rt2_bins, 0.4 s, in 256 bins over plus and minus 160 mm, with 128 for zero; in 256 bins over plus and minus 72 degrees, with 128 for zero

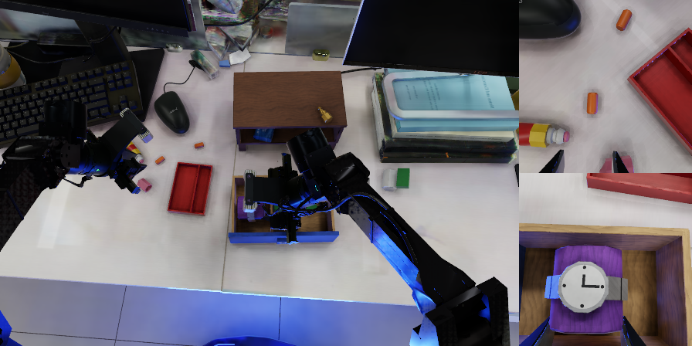R 363 -1 46, -3 56 -83, 99 10 4, 46. L 432 271 67, 37 -34 -86, -69 -73 0, 31. Camera 145 -5 769, 37 3 -93, 7 -100 0

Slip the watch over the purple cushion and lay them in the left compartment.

0 128 128 127 128 128 128 87 128 128 128 128 128 128 166
